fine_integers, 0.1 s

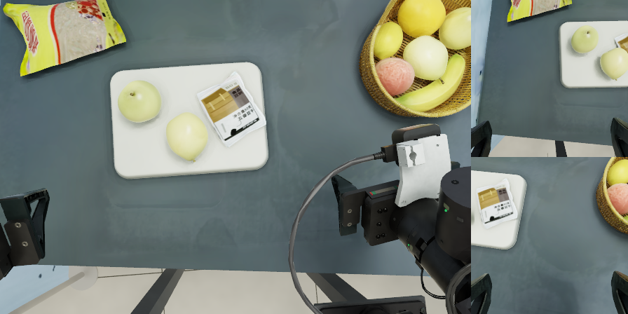R 276 -171 233, 58 13 -81, 16 -99 -4, 98. L 274 275 313, 47 -1 -88, 1 -100 1, 98. Camera 270 20 703, 9 -2 -100, -7 -100 2
27650,-17071,23263,-28943,-2162,-9401,9820,27375,27498,31265,30386,272,7537,9820

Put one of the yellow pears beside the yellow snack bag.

29191,-14315,22867,-28045,-1951,-11480,9820,27375,27497,31266,30386,271,7538,9820
